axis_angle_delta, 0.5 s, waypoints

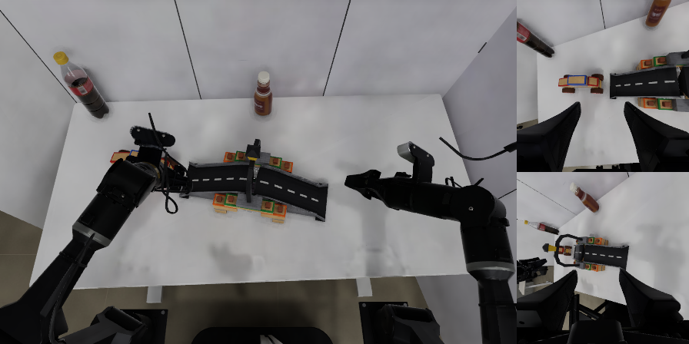R 259 -210 233, 48 54 -70, -3 -78 -62, 69. L 318 225 205, 51 7 -86, -18 -97 -18, 69. Camera 2 13 852, 43 -1 -90, -2 -100 0

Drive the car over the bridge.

done
